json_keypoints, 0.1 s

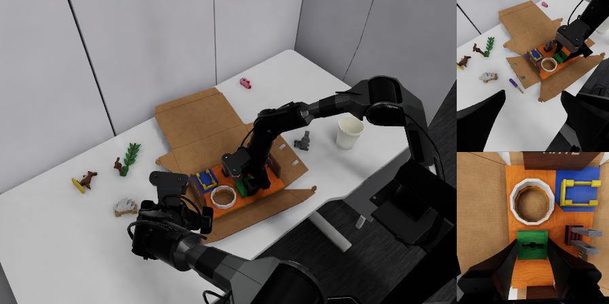R 304 21 39, 1 24 -97, 98 -20 -4, 50. L 268 243 170, 45 -46 -77, -71 -70 0, 100. Camera -128 424 879, 51 -40 -76, -62 -79 0
{"right": {"points": [302.1, -7.8, 155.2, 269.3, 28.4, 40.1, 337.9, 14.2, 37.4]}, "left": {"points": [213.7, 297.7, 262.5, 225.0, 200.8, 170.5, 310.2, 284.9, 170.3]}}

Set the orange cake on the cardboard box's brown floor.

{"right": {"points": [303.3, -6.1, 162.0, 295.4, 27.9, 46.3, 322.5, 22.3, 46.1]}, "left": {"points": [213.8, 297.8, 262.7, 225.1, 200.9, 170.7, 310.4, 285.0, 170.5]}}
